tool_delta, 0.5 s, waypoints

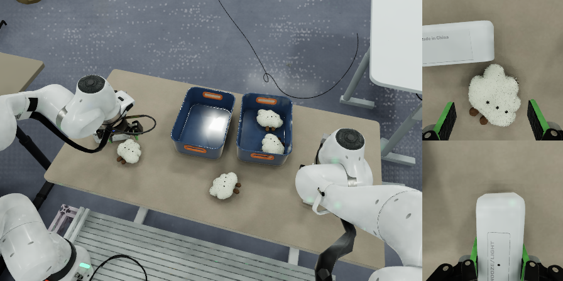R 356 966 482, 6 98 16, 94 1 -35, 47. L -319 934 644, -2 99 17, 99 0 13, 89. Camera 1016, 0 83 56, 100 0 0

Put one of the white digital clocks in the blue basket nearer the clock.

R523475387501499490460 L500500500
